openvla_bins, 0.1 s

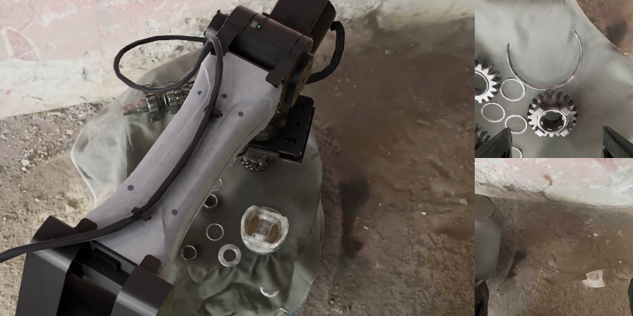R 329 -158 533, -16 -18 97, 94 -32 10, 98. L 27 -22 758, 3 26 96, 97 24 -10, 61. Camera 764, 0 -30 -95

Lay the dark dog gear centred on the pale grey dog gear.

128 128 128 128 128 128 255 128 128 128 128 128 128 158
